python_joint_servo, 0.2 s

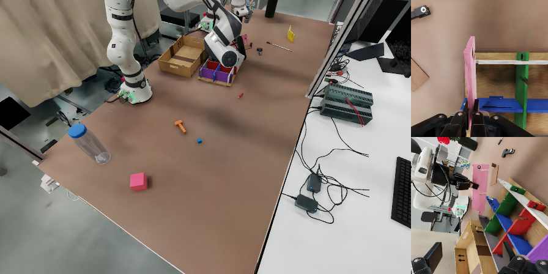R joints 29 16 -15 -119 69 97 -66, 428 -157 256, -41 82 -40, 47 -18 -86, 84. L joints -50 3 4 -135 2 140 -54, 363 169 164, 4 1 -100, 12 -99 0, 7. Camera 852 -1152 858, -30 50 -81, 88 48 -2
right.servo_j([0.512, 0.285, -0.258, -2.078, 1.206, 1.685, -1.160])
right.gripper.move(0.084)
left.servo_j([-0.869, 0.048, 0.068, -2.362, 0.042, 2.438, -0.949])
left.gripper.move(0.007)

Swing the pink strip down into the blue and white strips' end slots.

left.servo_j([-0.878, 0.053, 0.064, -2.382, 0.042, 2.462, -0.958])
left.gripper.move(0.000)
